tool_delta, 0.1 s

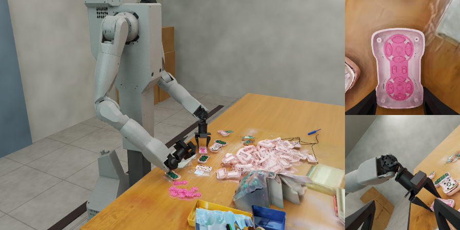R 103 742 1579, 55 -26 80, 66 71 -23, 70. L 195 869 1778, 0 97 -25, -100 0 3, 52. Base. Camera 885, 0 34 94, 100 0 0

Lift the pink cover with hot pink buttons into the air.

R500500500500500500501 L505502496499500500493 B500500500
